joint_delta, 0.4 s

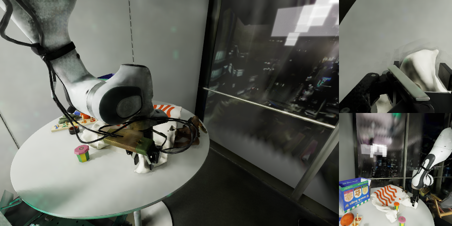R joints -4 -6 -11 -163 -6 159 -12, 354 -95 28, 0 -2 -100, -4 100 -2, 60. Camera 35 -318 426, 83 34 -44, 39 -92 3

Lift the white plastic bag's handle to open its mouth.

R513516488511525501477499
